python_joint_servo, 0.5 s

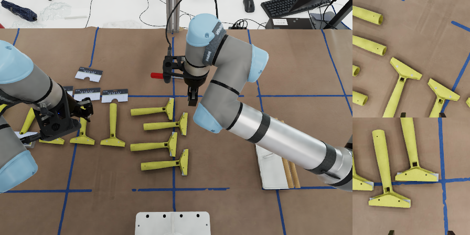R joints 40 -39 85 -98 116 -25, 527 -68 145, 0 0 -100, 100 -8 0, 71. L joints -43 -108 -123 -79 -119 97, 404 295 202, 0 0 -100, -41 91 0, 44. Camera 188 6 779, 36 -2 -93, -2 -100 2
right.servo_j([0.691, -0.681, 1.482, -1.712, 2.021, -0.442])
right.gripper.move(0.071)
left.servo_j([-0.745, -1.881, -2.141, -1.386, -2.075, 1.686])
left.gripper.move(0.044)

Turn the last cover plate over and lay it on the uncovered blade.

finish()
